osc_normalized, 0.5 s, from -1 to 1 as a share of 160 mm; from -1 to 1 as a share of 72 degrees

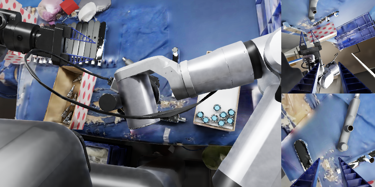R 278 -35 68, 21 23 -95, 92 -36 12, 45. L 380 107 233, -7 -89 -45, 90 -25 35, 47. Camera 143 -204 707, 21 30 -93, 6 -96 -29

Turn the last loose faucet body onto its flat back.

[-0.332, -0.115, 0.080, -0.102, 0.117, 0.170, 0.12, 0.000, 0.000, 0.000, 0.000, 0.000, 0.000, 0.08]
